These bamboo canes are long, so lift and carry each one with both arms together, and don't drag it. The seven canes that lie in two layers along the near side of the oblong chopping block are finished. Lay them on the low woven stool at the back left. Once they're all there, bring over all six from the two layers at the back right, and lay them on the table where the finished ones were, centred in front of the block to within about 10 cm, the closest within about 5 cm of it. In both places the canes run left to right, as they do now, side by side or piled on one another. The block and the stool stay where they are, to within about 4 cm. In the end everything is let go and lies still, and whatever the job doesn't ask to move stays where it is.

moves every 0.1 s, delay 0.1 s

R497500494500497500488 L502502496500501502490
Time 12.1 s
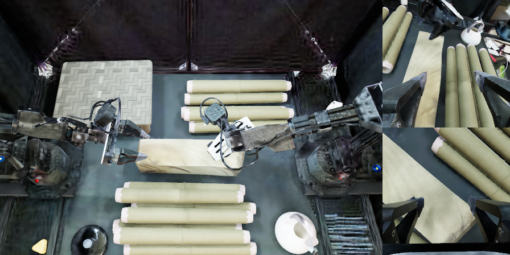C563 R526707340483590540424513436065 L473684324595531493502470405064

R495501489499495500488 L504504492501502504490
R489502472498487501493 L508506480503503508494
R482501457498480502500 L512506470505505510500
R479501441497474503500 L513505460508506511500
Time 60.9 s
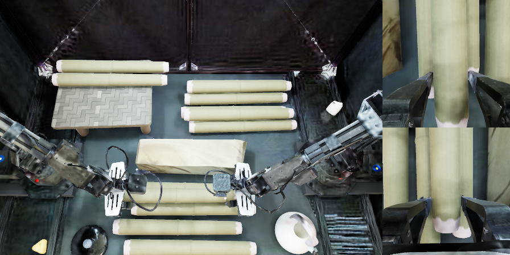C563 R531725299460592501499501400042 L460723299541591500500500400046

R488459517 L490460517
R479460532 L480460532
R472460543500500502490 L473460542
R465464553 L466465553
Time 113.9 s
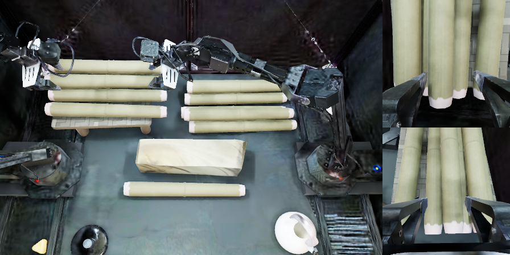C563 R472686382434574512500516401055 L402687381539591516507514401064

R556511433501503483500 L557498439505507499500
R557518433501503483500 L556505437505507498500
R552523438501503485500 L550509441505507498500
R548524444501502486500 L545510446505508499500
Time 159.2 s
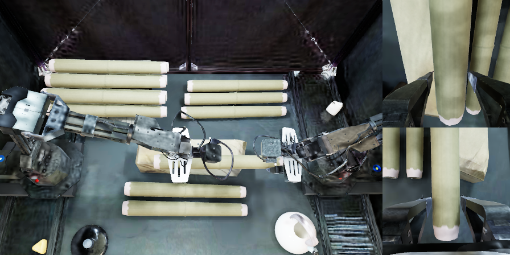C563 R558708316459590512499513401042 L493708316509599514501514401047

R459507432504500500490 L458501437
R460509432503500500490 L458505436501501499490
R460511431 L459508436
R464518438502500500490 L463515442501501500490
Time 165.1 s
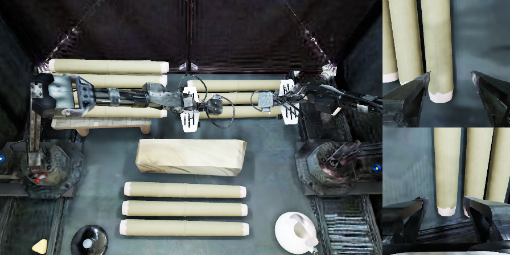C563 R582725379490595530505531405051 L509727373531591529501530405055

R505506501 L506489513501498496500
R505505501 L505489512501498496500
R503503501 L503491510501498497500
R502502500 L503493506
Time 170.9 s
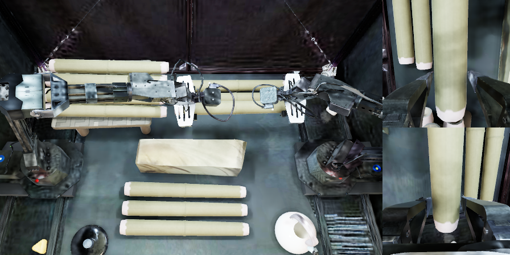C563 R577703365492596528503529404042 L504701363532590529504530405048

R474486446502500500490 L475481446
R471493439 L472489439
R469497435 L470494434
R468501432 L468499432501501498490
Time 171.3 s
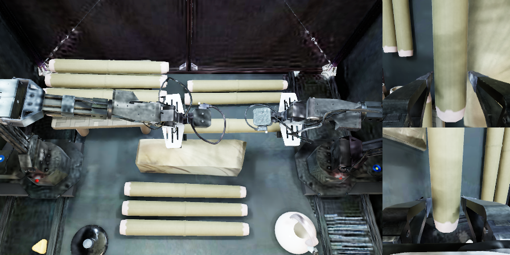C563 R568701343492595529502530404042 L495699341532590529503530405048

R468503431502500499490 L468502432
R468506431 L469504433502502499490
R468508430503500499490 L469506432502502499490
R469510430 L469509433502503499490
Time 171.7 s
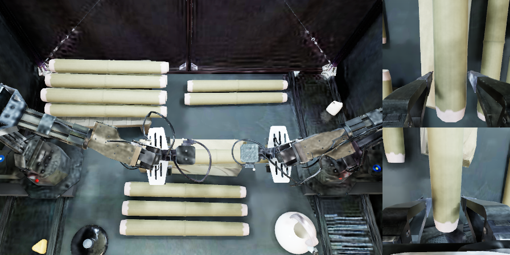C563 R558704318493595531501531405042 L485702317533590530503530405048

R469511429502501500490 L469510432502503499490
R470514429 L470514433502503499490
R471518428 L471518433502503500490
R472522428501501501490 L472525434502503501490
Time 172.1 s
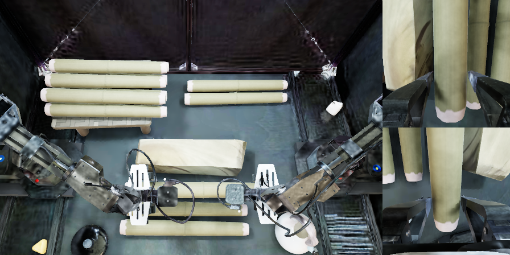C563 R549710294494594533500533406042 L475707293535589529502530405048

R473524429 L473528434502503501490
R476526433501500501490 L476530438502503500490
R478526438 L478531442502503500490
R483525448501500501490 L483529452502503500490
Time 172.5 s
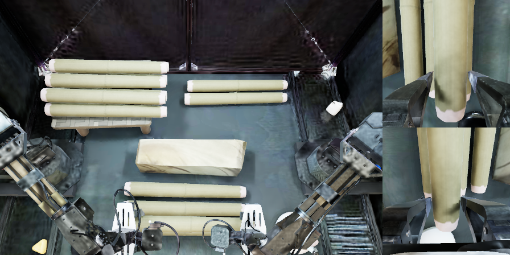C563 R540721272494594535498535406042 L467717272534589530501532405048

R485523456 L485527459501503500490
R491522473 L491527474
R496522484 L496528485
R498518491 L499523492
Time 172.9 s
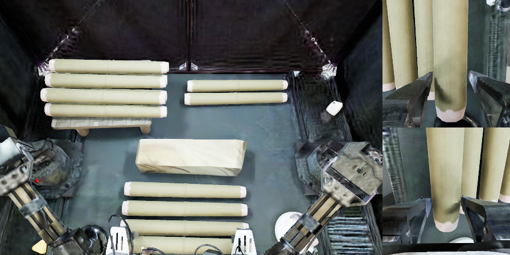C563 R537731262495593535498535406042 L464727263534589530500532405048

R499514494 L499519495
R499508496 L499514498
R500506498 L499511499
R499500498 L499506499
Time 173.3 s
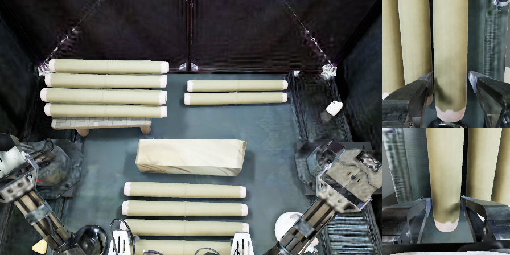C563 R537736261495594535498535406042 L464733262534589529500531405048

R499498498 L500503499
R499496498
R499495498
R500496498
R500496498
R499495498
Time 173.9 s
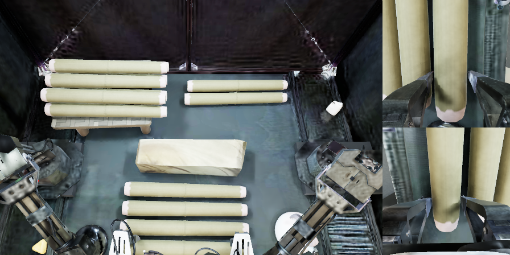C563 R537737261495594535498535406042 L464733262534589530500532405048

R498496498
R498496498
R499497499 L498500499
R499497499 L499500499
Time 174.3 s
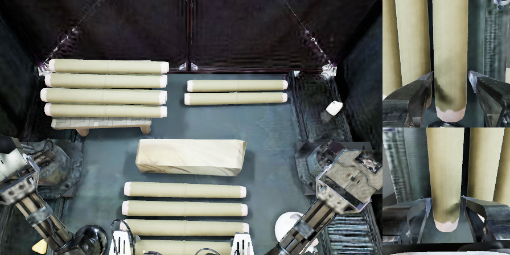C563 R537737261494593535498535406042 L464733262534589530500532405048

R499497499
R499497499
R499497499
R499497499
R499497499
R499498499
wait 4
R499501499 L499502500
R500504499 L499504500
R500504500500500500514 L500504500500499500514
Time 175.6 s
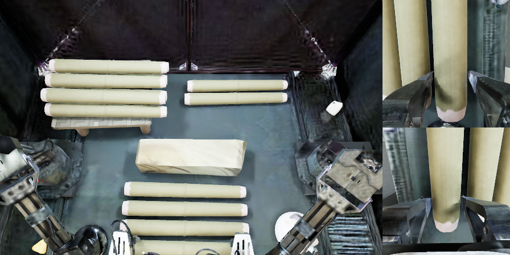C563 R537736260494593535498535406042 L464734261535589530498532405048

R500503501500500499510 L500503501500499500508
R501498499500500499506 L500496499500499500505
R501493497 L502491499
R501480495 L504476496499497499500
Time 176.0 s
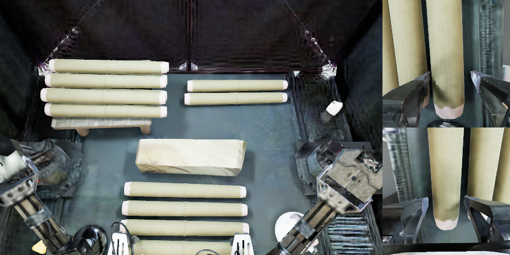C563 R537735260493594535498535406052 L462734261534589531495534406055

R502470493 L506463493498497498500
R507466503 L512456502497496498500
R512467515500500500500 L517455514496496498500
R518473537500500502500 L527459535495495497500
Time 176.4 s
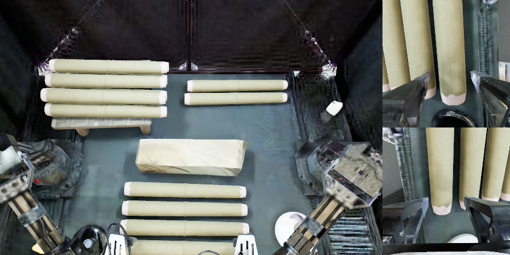C563 R538722260492594534498534406052 L463724260534589531493535407055

R523479553501499503500 L534463551495494497500
R526486568501498504500 L538471568496494497500
R527491578501499504500 L538476575497494496500
R528496582500499504500 L538481578497494496500
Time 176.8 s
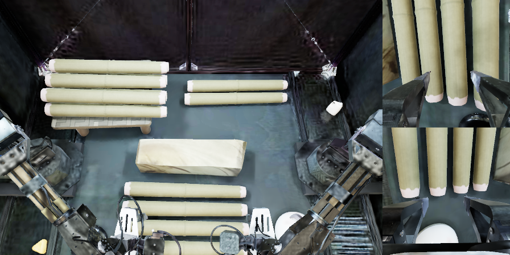C563 R546712280485593532500532405052 L473714280536589529495533406055

R529498583500499504500 L538483579497495496500
R530502582501498504500 L538486580497495496500
R531504582501498504500 L538487580496494496500
R531506582501499504500 L537489579496494496500
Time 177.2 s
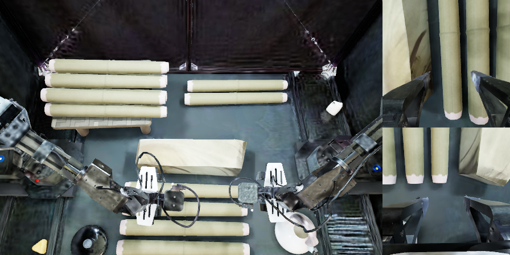C563 R555708307475592529502530405052 L485710306537588529496532405055

R532508581501499503500 L536490580496494496500
R532510579501500502500 L537490578496494495500
R532512577500500502500 L539491577496494495500
R528513567499501501500 L535495569496494496500
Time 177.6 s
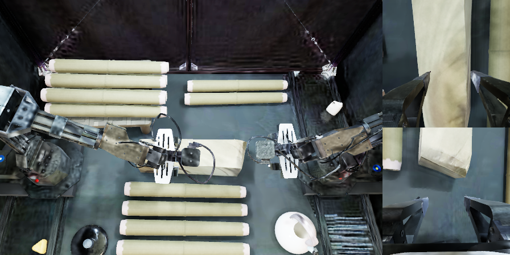C563 R564707335466590527505531405052 L496709332538588528497531405055

R525513559498503501500 L531496563497494496500
R522514549497503500500 L527496554497495496500
R520514544496503500500 L525496551497495496500
R519515542495503500500 L524496551497495496500
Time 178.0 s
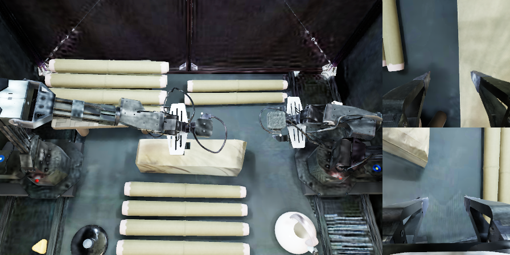C563 R570707353462588528506533406052 L503709348539588527498530405055

R518516542494504501500 L524496552498495496500
R519519546493504502500 L525498557498495495500
R519520550492504503500 L526501560498495495500
R520523557493505504500 L527506566497494495500
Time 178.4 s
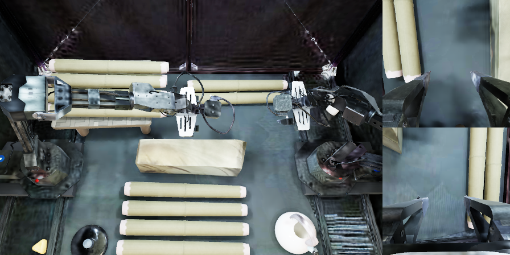C563 R577709370460588526508532406052 L511711366540588526498529404055

R520527561493505504500 L528511571498494496500
R517535555493505504500 L523519565498494496500
R514541548494505503500 L518523557498495496500
R508538531495505502500 L511519541499495496500
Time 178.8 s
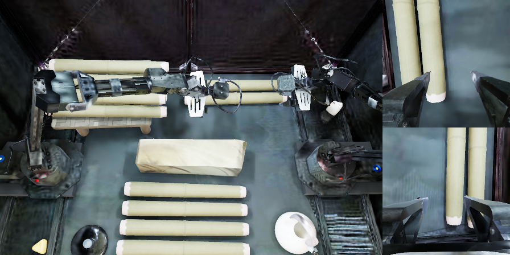C563 R583716388458587525507531405052 L517718383539588526499528404055

R505534518495505502500 L507514529499495496500
R503524507495504502500 L505503519499496495500
R503516503495504501500 L503496515499496495500
R502512500495504501500 L502491514500495496500
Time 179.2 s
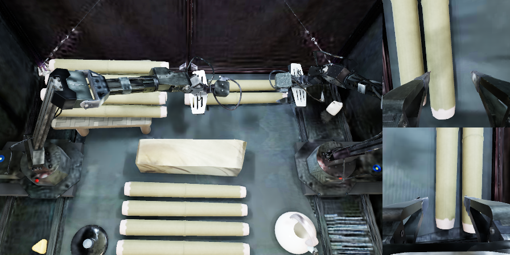C563 R583723394457587525506530405052 L519726389540588525499528404055

R503512499495503500500 L501491514500495497500
R502512498495503501500 L501491513500495497500
R502512498495503501500 L501491512499495496500
R502508499497503501500 L501492511499496497500
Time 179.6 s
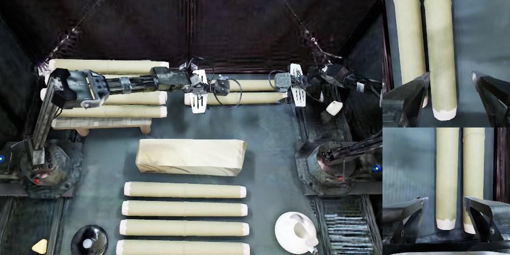C563 R583724394457587523505528404052 L519725390540588526501528404055

R502505499 L501493508500498498500
R502503499 L501494503
R501503498 L501497500
R500502497 L500498500
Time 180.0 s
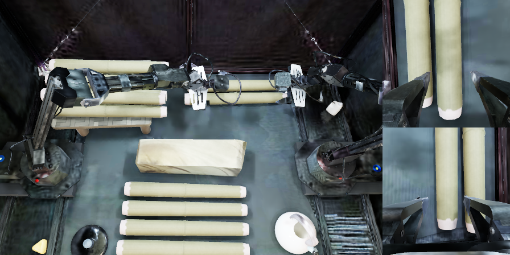C563 R584725395457587523503527404052 L519724393541587527503528404055

L500498500
L500498500
L500498500
L500498500
L500498500
L500498500
hold
L500498500
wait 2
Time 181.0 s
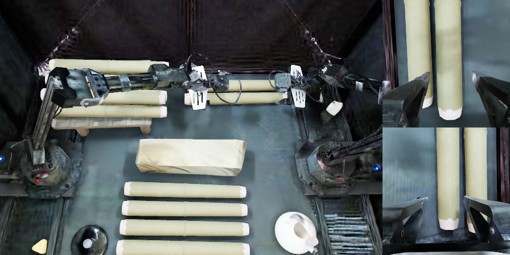C563 R584726394457587523503527404051 L520724393541587527503528404055

hold
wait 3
R500505502 L500506501
R500510504 L500511502
R500519505 L499519504
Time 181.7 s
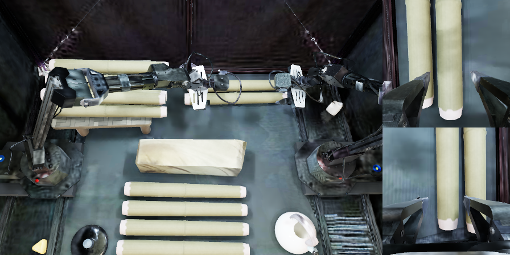C563 R584726395457587523504528404051 L520723393542587527504528404055

R500525506 L498529506
R500524505 L496533506
R500519504 L496532505
R501514502 L496526504
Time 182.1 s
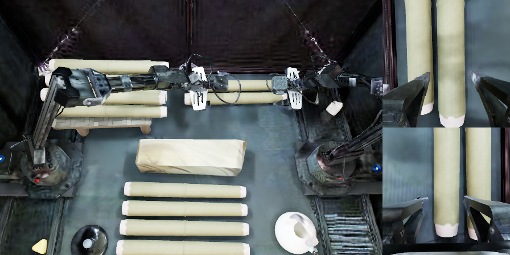C563 R584733397457587524504528404051 L520728395544586528504529404055

R501512501 L497524502
R501508500 L497519500
R501505499 L496517500
R501503499 L496516500
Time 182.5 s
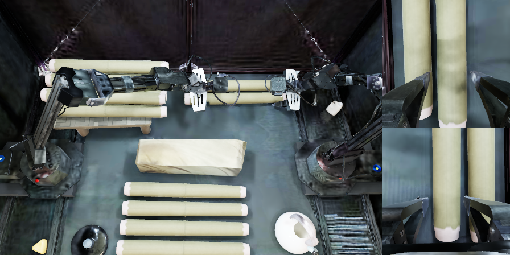C563 R583736398457587524503528404051 L521730395544586528504529404055

R501503499 L496516499
R501503499 L495516500
R501502500 L496514501
L497511500
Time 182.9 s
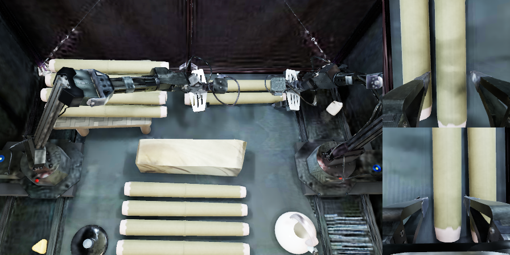C563 R584736398457587523503527404051 L520732395543586527504528404055

L498507499
L500503500
hold
hold
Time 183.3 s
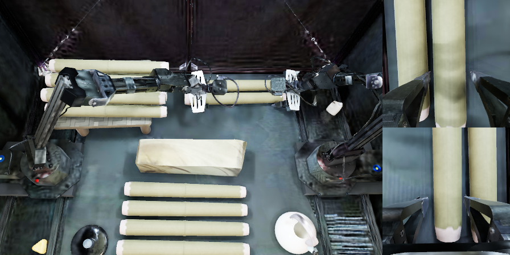C563 R584736398457587523503527404051 L519734395542587527503528404055

hold
hold
R500500500500500500478 L500499500500499500474
R500500500500500500478 L501499500500500499474
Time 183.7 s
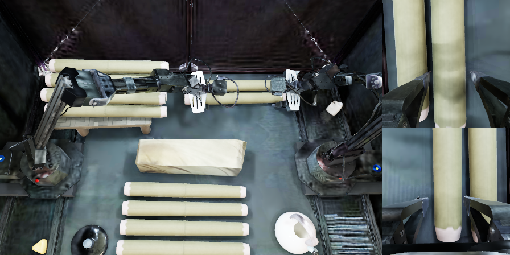C563 R584736398457587523503527404043 L519734396541587527503528404048

R500501499499500499487 L500500499499500500483
R500500499499500499487 L500500499499500500483
R500500499499499500488 L500500499500500500483
R500496499 L500496498
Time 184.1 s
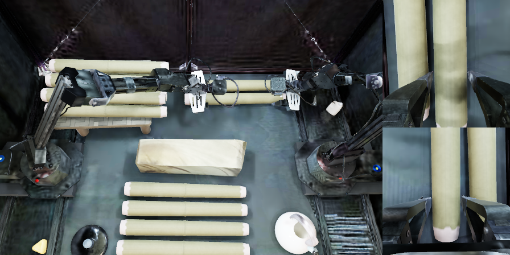C563 R584736398457587523503527404043 L519734396542587527503528404048

R500492499 L500492499
R499479499 L500478498
R499466501 L500464499
R498456493503499500490 L498452490
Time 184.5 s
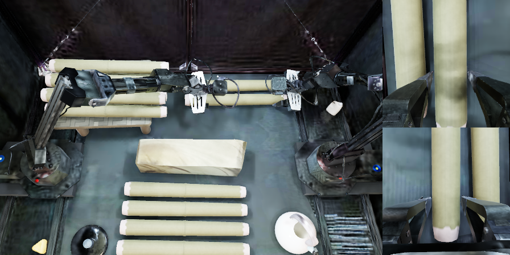C563 R584734395457588520503523403043 L519733394541588526503527404048

R496451484504500499490 L497446481
R493455465503500499490 L494449464500500498490
R491462449 L490456449
R488469438500500500490 L487462439498500498490
